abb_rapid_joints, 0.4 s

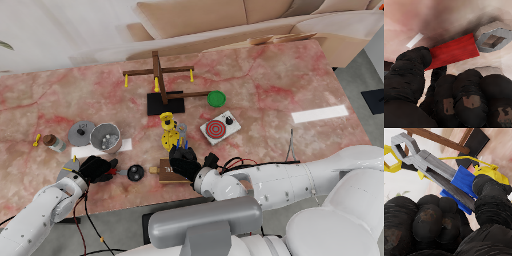R joints -42 -36 -13 -132 -133 -10 38, 336 -38 171, 75 -16 -65, -24 -97 -3, 33, tips 8 -123 200, 6 -171 199, 8 -122 130, 21 -121 123, 31 -118 111. L joints 101 -29 -60 -97 53 -12 8, 343 248 16, -12 -48 -87, 98 -21 -2, 16, tips -2 126 186, -6 161 189, -1 122 125, 9 123 120, 18 125 100. Camera 78 -32 914, 40 -7 -91, -17 -99 0
T_ROB_R: MoveAbsJ [-42.4,-35.8,-13.2,-132.2,-132.6,-9.5,38.0], vmax, fine, tool0;
T_ROB_R: g_MoveTo 33.2;
T_ROB_R: Set_thumb [8.3,-122.6,200.3];
T_ROB_R: Set_index [6.1,-170.5,199.3];
T_ROB_R: Set_middle [8.3,-121.9,129.6];
T_ROB_R: Set_ring [21.2,-120.6,123.3];
T_ROB_R: Set_little [31.4,-118.1,111.2];
T_ROB_L: MoveAbsJ [100.6,-28.6,-59.8,-97.1,53.2,-12.2,8.0], vmax, fine, tool0;
T_ROB_L: g_MoveTo 16.5;
T_ROB_L: Set_thumb [-1.7,125.7,186.4];
T_ROB_L: Set_index [-6.4,161.2,188.9];
T_ROB_L: Set_middle [-0.9,121.8,125.4];
T_ROB_L: Set_ring [8.7,123.0,119.8];
T_ROB_L: Set_little [17.7,124.9,100.4];

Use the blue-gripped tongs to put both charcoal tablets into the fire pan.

T_ROB_R: MoveAbsJ [-41.4,-27.8,-16.1,-127.5,-142.1,-1.2,30.8], vmax, fine, tool0;
T_ROB_R: g_MoveTo 32.9;
T_ROB_R: Set_little [31.5,-118.0,111.4];
T_ROB_L: g_MoveTo 0.0;
T_ROB_L: Set_thumb [-2.3,125.9,186.5];
T_ROB_L: Set_ring [8.8,123.0,119.9];
T_ROB_L: Set_little [17.7,124.8,100.5];
